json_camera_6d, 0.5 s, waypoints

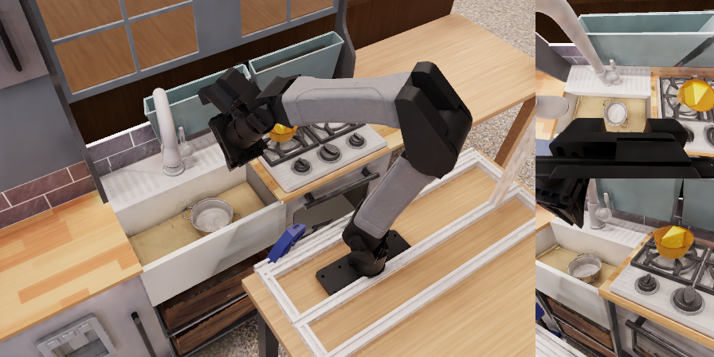R -65 -26 973, -37 18 91, 82 -39 42, 20. Camera 812, 0 -66 -75
{"arm": {"position": [-0.065, -0.026, 0.973], "rotation": [-0.430, -0.903, 0.005, 0.821, -0.389, 0.417], "gripper": 0.020}}

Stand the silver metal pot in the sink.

{"arm": {"position": [-0.037, -0.028, 0.938], "rotation": [-0.429, -0.902, 0.043, 0.857, -0.391, 0.336], "gripper": 0.049}}
